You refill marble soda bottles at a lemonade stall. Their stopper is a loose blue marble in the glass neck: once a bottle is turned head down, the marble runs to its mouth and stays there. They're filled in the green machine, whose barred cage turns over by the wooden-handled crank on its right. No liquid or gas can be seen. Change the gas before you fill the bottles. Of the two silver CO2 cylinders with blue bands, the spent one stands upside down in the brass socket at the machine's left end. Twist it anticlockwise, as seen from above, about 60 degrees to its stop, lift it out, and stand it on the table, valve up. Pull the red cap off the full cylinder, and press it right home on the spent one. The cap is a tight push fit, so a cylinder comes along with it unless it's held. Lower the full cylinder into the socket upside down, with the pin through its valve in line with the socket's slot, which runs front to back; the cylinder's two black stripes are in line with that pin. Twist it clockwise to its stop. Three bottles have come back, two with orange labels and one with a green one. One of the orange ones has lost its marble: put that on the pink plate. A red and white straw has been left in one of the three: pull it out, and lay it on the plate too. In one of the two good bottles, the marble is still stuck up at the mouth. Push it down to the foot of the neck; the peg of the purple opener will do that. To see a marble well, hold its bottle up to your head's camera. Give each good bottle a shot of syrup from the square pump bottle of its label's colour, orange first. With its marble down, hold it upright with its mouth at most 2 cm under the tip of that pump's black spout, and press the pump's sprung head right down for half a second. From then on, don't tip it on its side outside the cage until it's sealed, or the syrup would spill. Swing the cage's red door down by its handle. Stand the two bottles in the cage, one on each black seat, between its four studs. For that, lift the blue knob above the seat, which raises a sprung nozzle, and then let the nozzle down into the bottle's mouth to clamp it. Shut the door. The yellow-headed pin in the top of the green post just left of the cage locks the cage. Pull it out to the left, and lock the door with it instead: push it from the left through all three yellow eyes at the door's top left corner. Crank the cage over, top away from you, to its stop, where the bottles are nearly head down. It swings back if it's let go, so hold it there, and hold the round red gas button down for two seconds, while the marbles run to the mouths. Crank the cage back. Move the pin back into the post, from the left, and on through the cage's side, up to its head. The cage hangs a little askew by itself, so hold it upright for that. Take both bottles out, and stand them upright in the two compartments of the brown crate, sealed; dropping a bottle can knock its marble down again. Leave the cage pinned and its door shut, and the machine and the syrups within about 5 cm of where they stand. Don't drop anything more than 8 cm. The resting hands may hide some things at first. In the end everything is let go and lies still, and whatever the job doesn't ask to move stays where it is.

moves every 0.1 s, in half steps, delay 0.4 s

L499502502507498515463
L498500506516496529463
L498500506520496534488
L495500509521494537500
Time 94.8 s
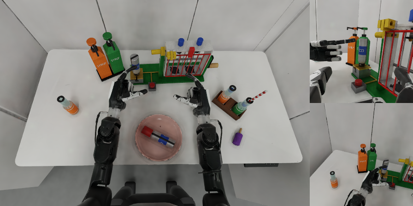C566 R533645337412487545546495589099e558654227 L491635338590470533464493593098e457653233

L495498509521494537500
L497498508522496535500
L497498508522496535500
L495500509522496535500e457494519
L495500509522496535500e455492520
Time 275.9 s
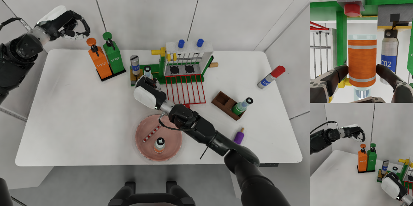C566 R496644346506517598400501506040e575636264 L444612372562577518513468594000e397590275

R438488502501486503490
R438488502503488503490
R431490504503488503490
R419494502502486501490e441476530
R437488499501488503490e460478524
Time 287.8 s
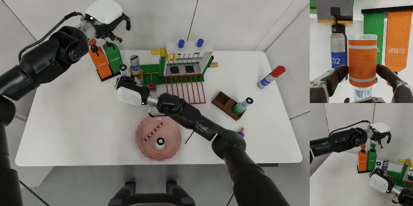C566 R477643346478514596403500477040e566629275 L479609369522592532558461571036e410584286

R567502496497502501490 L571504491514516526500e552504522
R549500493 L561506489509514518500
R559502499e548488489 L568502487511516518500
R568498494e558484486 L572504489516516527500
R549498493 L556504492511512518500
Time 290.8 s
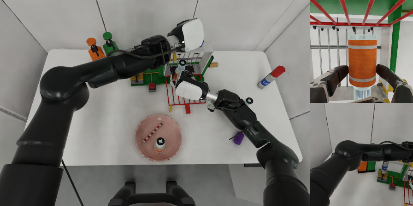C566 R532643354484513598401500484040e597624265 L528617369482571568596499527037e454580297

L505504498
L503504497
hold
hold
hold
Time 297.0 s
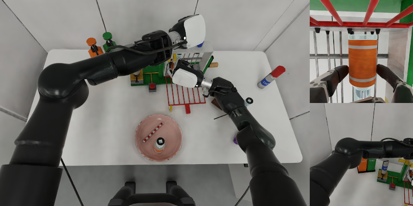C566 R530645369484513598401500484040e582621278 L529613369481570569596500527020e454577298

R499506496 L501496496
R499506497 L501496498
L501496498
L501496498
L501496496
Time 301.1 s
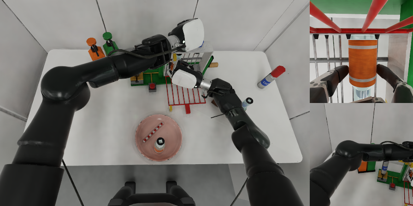C566 R530647369484512598401499484040e579622278 L528617369482570569596499527020e454580297

R500500500499500502517 L500498500500500500528
R500500500499500502517 L500500500500500500528
R500500500500500500513 L500500500500500500514
R498500499500500500505 L499500502500498500505
hold
hold
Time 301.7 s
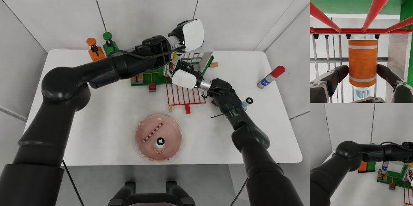C566 R530647369484512598401499484042e579622278 L529617369482570569596499526030e454580297

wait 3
R501498490 L504476482
R503496478 L510452465
R505496474 L516440459
R507494460 L509452480
R510494453 L499478496
R510498463 L497494501
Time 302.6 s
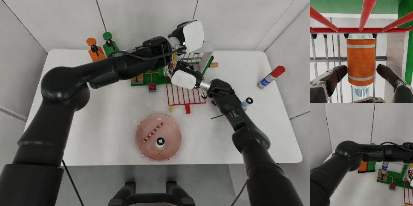C566 R529646368484511598401498485045e580622277 L529617366480571568596501527036e454580297

R510502465 L495500502
R507498467 L495500502
R507498467
R507500473 L497500501
R507500479
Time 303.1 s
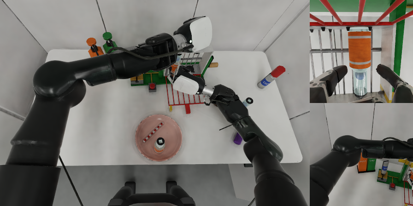C566 R530644360484511598401497484045e589625269 L532609362482570569597499525036e453575298

R506500481
R506500483e508510482
R505500485e506510481
R507498486
R506498489
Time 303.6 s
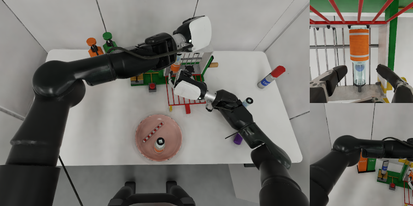C566 R531642354484511598401497484045e594627264 L531609362482570569597499526036e453575298

R506502496
R506502500
R506500502
R506500502
R505502504
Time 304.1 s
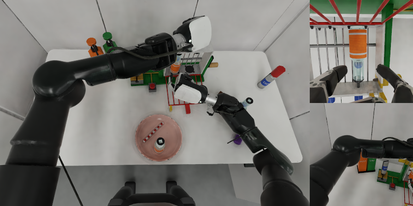C566 R531642350483511598401498483045e596628260 L531609362482570569597499526036e453575298

hold
hold
hold
R522506484500510500514 L474490508494492487461
R543510468500520500514 L447478518487484476461
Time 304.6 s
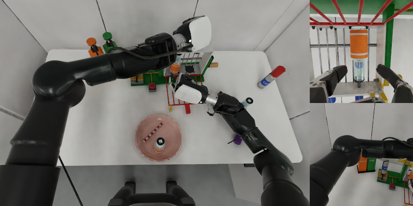C566 R531643350483512598401498483045e597628259 L531609362482570569597499526036e452576298

R557520452499522502508 L423476527484478471489
R556524447497522501500 L416480530484476471500
R556522447497524501500 L416490528483476471500
R555516449499524502500 L420494523483476471500
R554516447499524504500 L420498523482476473500
R556518447499524504500 L420500523482476473500e456538487
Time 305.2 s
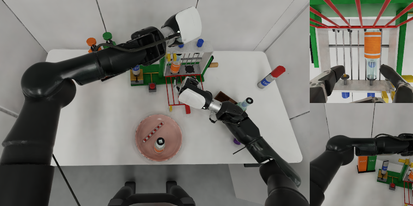C566 R539644345496512599400498496055e601631251 L522606365486579560592488536000e445577297

R556518447499524502500 L420500523482476473500e460540486
R556518447497524501500 L421504521480476472500
R556518447497524501500 L419506521479476474500
R556516447499524502500e497512423 L418502523479476474500
R556516447497524501500e491514423 L416502522482474473500
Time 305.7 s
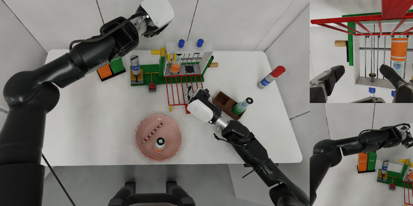C566 R553648335517512598402497518055e606634234 L505605370496589545579475556000e433582295

R555516449497524503500 L416502522482474473500e474530485
R555518449497524503500 L417506520481474475500e477530486
R557518452499524502500 L421508520480476472500
R556516454499524502500 L421506520480476472500
R558516454499526502500e477508437 L417504520481474475500
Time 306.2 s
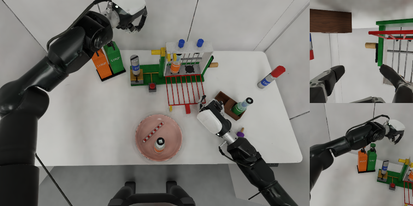C566 R567651324537513592407498538055e607635218 L489605373511595529560470575000e425587293

R555512462499524502500e475510445 L421502520482476477500
R551512469499520502500 L433502515486480480500
R542510476500516500500 L445502513489482483500e498512495
R533506490500510500500 L461510510491488489500e503520497
R523506501499506502500 L477520507495492490500
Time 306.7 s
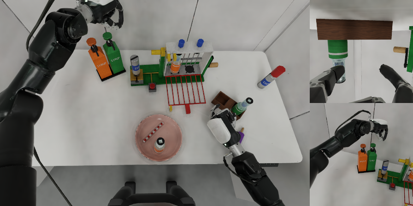C566 R581654314555513582417499556055e605636205 L472606377528594516537473589000e421591290

R518504508e484512499 L493524502496496492500
R514502509e481514500 L496522501
R512502508501502503500 L493516502499498497500
R510504508 L492512504499498497500
R508502507500502500500 L492512504498498495500
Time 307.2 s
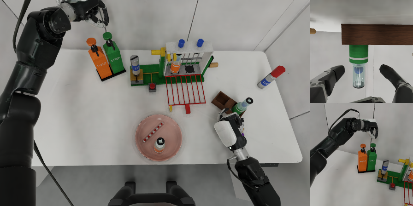C566 R590656311563513576423499564055e603636200 L461608380537592513523478595000e419593289

R508500509 L493512502
R504500506 L497508503501498498500e509516499
R501502504e487508500 L499502502e511514499
R499500502e488508498 L506500500
L507500498
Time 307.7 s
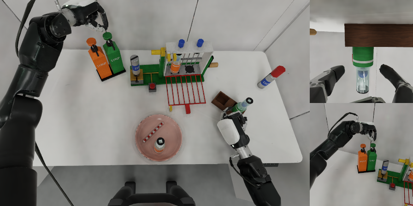C566 R593656312565513575424499565055e602638200 L459612380539591511521480596000e419595288

hold
R496502501
R496502501
hold
hold
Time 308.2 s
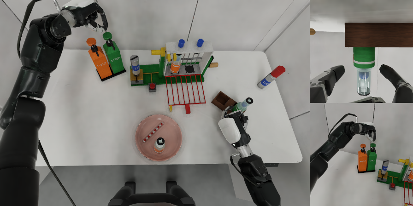C566 R594656313565513574425499566055e601639200 L458613380540591512519479596000e420597288

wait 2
R511502512
R518504521
R523502525
R522496522
R516494516
R513494513e494506511
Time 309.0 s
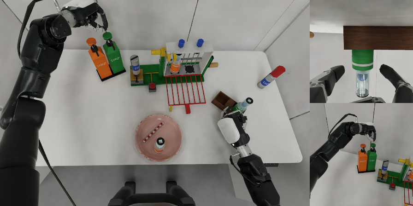C566 R594658314565514575424499565055e600639201 L459613380540591512519479596000e420597288

R512496515e492508510
R514500513
R512502515
R511500512
R508498509
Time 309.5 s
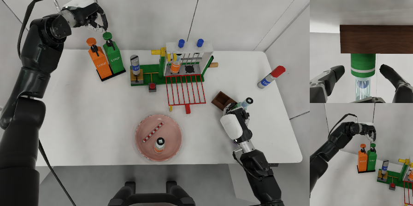C566 R598657318565513575424499565056e601639205 L459613380540591512519479596000e420597288

R504498506
R503498503
R502496501
hold
hold
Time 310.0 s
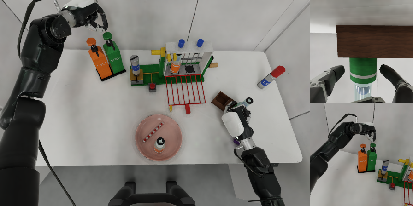C566 R600658320565513575424499565056e600640207 L459613380540591512519479596000e420597288

hold
hold
R502500501500500500460
R502500501500500500460
R500500500500500500465
R500500500500500500465
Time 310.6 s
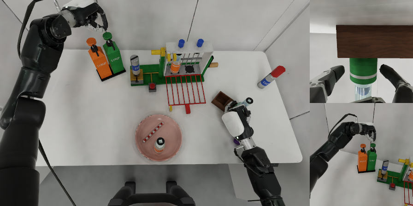C566 R600658320565513575425499566056e600640207 L459613380540591512519479596000e420597288

R502500501500500500465
hold
hold
hold
hold
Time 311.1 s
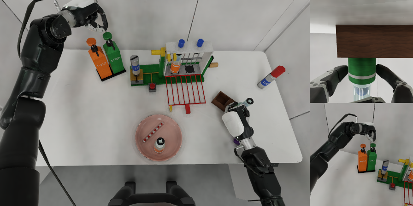C566 R600658320565513575425499566040e601640207 L459613380540591512519479596000e420597288

R500478500
R500458500
R486428504
R474408508504496499490
R449428514506488500490
R432456519507484498490
R428478520503486499490
R444486515502490501490e503500522
R451484513504490501490e504500520
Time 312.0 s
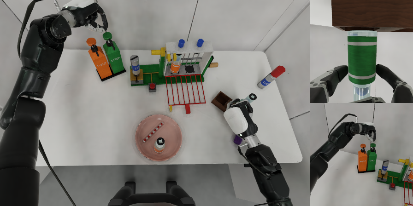C566 R597648321563515576423500564040e604637207 L459613380540591512519479596000e420597288

R456484510504492499490
R458484511504492499490
R464488511504494501490
R470490509502494501490
R475488506e504498514
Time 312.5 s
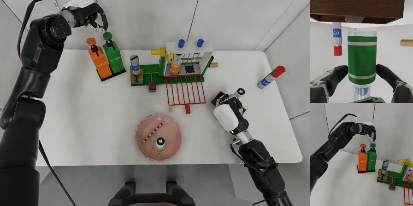C566 R584645324556515582418500557040e605637211 L459613380540591512519479596000e420597288

R477488505
R479488506504496501490
R481486506504496501490
R481488506
R484490505
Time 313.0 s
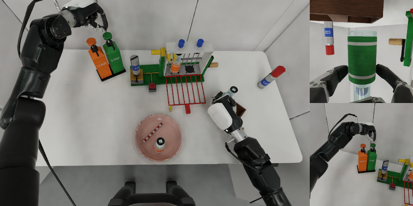C566 R578644325553515584415500553040e604638214 L459613380540591512519479596000e420597288

R489490502e506496508
R493492502e507496504
R493488502
R497488503
R497488503
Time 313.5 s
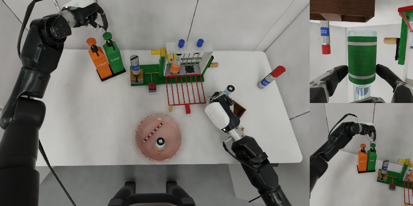C566 R575644326551515585414500552040e604638216 L459613380540591512519479596000e420597288

R497490501
R498494499
hold
hold
hold
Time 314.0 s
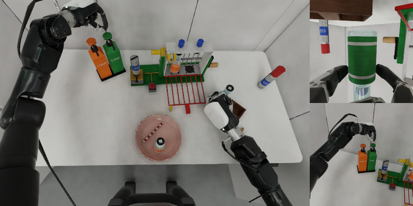C566 R574643326551514585414499552040e604638216 L459613380540591512519479596000e420597288

R476502509500494500490e495502513
R415504526499482502490e481512549
R343502544499470504490e459520588
R292494547501460504490e444520614
R290482538504458501490e441514615
R348478524505470498490e456504586
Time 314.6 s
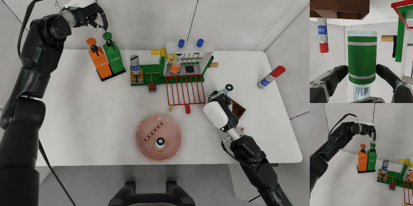C566 R572643327549514586413499550040e603638219 L459613380540591512519479596000e420597288

R428486513503486497490e476500545
R480496508
R499504504
R500506500
R500504500
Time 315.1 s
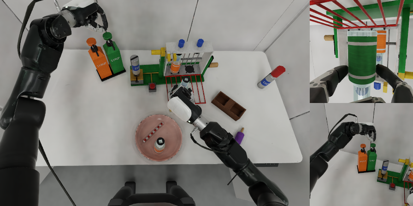C566 R531640334523513596403497524040e594641238 L459613380540591512519479596000e420597288

R500504500
hold
hold
hold
hold
R470500507500496500490
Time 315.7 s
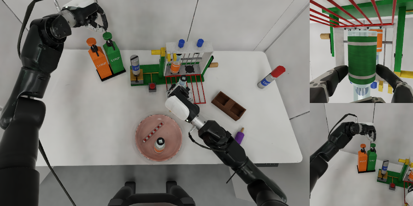C566 R531641335524513596403498524040e593641240 L459613380540591512519479596000e420597288

R441500512500490500490
R419496514499486502490
R442494510499490502490e488490542
R442494510501488503490e489486545
R435492516502488501490
R424494518502486501490
R442492510501490503490
R440494509501490503490
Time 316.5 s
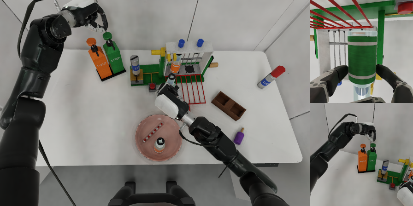C566 R520642337517514597402499518040e588641247 L459613380540591512519479596000e420597288

R430498512500488500490e466488543
R418496516499486502490e459484552
R442488510501490503490
R443490512502492501490
R433494517501490503490
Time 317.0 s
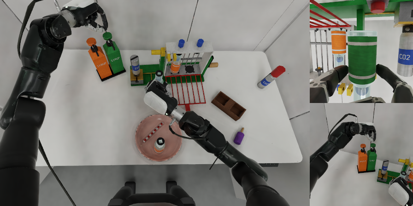C566 R507642341511514598401499511040e582640255 L459613380540591512519479596000e420597288

R420496519501488503490
R439492511501492503490
R440492513501494503490
R434496520501494503490
R422496524502494501490
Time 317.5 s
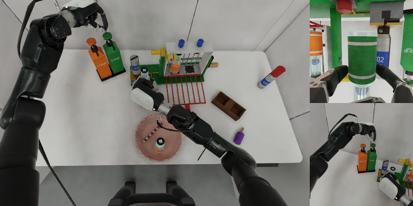C566 R493643345504515599400500504040e573637263 L459613380540591512519479596000e420597288

R440492513501494503490
R440492520
R439496530
R437498535
R448490522
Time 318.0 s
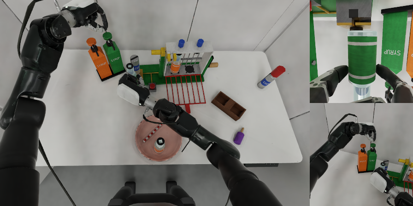C566 R479643349500515599400499500040e560635269 L459613380540591512519479596000e420597288

R466488526
R483492532
R490494535
R492494529
R489492520
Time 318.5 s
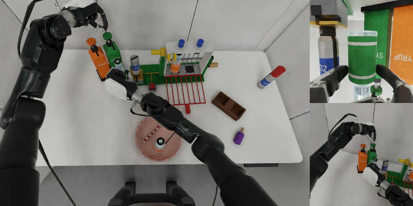C566 R468644355498515599400499498040e548631274 L459613380540591512519479596000e420597288

R491492514
R493492514
R493492514
R495492515
R493492514
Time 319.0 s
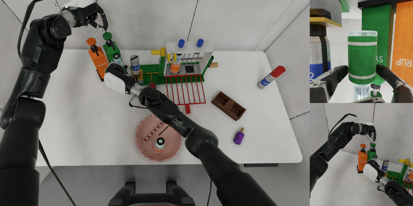C566 R466645362498514599400500498040e542627277 L459613380540591512519479596000e420597288

R494492511
R494492506
R493492502
R494492498
R494492498
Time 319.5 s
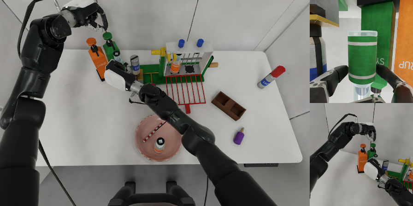C566 R466645365498514599400500498040e539624279 L459613380540591512519479596000e420597288

R494494498
R496496499
R496496499
hold
hold
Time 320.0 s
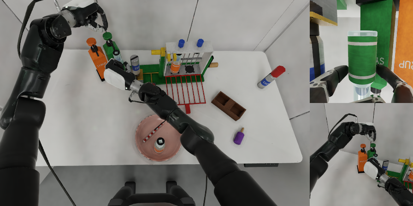C566 R466644366498514599400499498040e538623279 L459613380540591512519479596000e420597288

R496498499
R495498496
R495498496
hold
R500504500
R502506501
R502506501
R502504501
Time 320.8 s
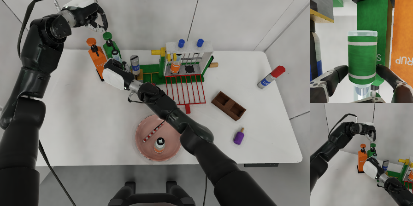C566 R465643365497514599400498497040e537623279 L459613380540591512519479596000e420597288

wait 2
L500520500
L500536500
L501540498
L501536498
L498530499
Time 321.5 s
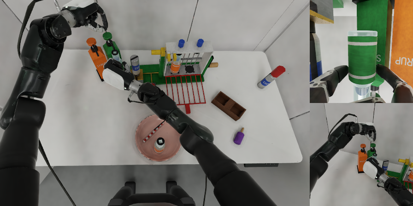C566 R465643365497514599400498497040e537623279 L459613380540591512519479596000e420598288

L500522500
L498522499
L498528499
L499528497e513520498
L497530497e514520496
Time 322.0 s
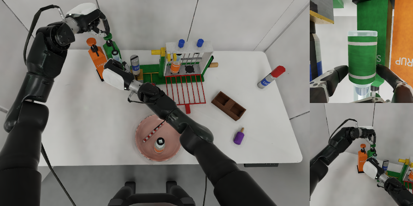C566 R465643365497514599400498498040e537623279 L459619380541590512520478596000e421601287

L499532497
L497534497
L498528495
L497522497
L497520497
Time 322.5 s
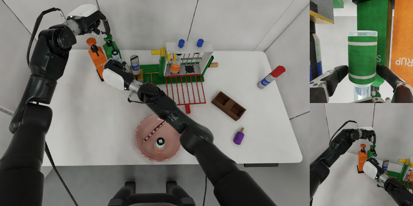C566 R465643365497514599400498498040e537623279 L459621381541590514520476595000e422604286

L497520497
L497518497
L497520497
L497518497
L499516496
L499516496
L499518496
L499518496
